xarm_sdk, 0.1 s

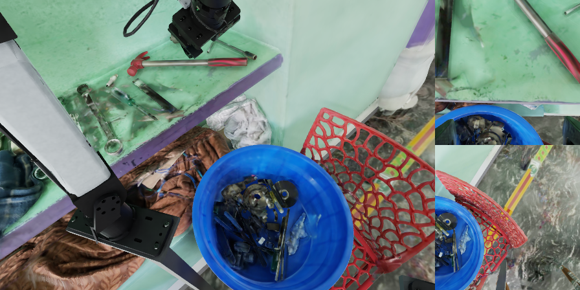R 276 -325 307, 47 1 -88, -1 -100 -2, 98. L 335 199 179, 43 47 -78, 85 -50 17, 69. Camera -81 -4 410, 56 30 -77, 30 -94 -15
right.set_servo_cartesian([275.9, -324.6, 306.5, -178.8, -28.3, -1.1])
right.set_gripper_position(850)
left.set_servo_cartesian([334.8, 199.0, 178.6, 167.9, -37.5, 67.0])
left.set_gripper_position(594)

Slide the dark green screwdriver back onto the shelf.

finish()
